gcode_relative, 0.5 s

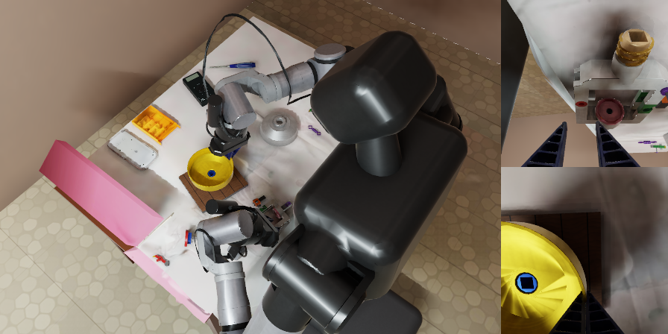R 420 -54 93, 17 1 -98, -31 -95 -7, 3. L 186 26 51, -13 -54 -83, 97 -22 -1, 29. Camera -42 415 1153, 32 -39 -86, -78 -62 -1

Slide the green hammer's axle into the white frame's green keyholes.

T1 G91 G1 X-0.2 Y0.5 Z0.8 A0.3 B-0.5 C0.0 S15.6
T2 G91 G1 X0.0 Y0.0 Z0.0 A0.0 B0.0 C0.0 S30.7
